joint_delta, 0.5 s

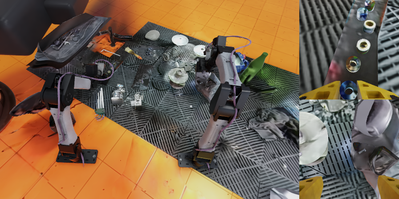R joints -8 111 107 -60 -3 -6, 466 -361 186, 44 0 -90, -1 -100 0, 59. L joints -4 118 63 16 1 1, 516 269 29, 77 -8 -63, -10 -100 0, 17. Camera -173 -49 848, 54 0 -84, 3 -100 2

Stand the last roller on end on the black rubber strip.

R500500500500500500501 L499502497508499499515
